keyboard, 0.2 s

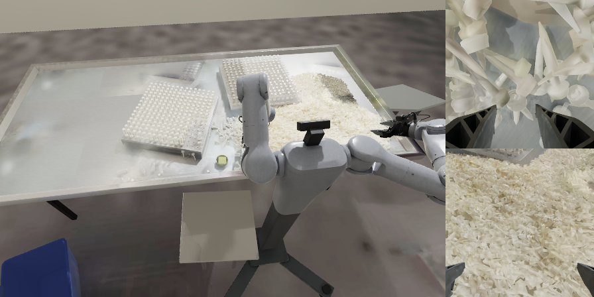R 801 900 817, -48 59 65, 80 -1 59, 82. L 120 1064 823, -34 94 -5, 16 0 -99, 29. Camera 1103, 1 80 60, 100 -1 0

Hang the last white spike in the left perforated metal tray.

L> f5
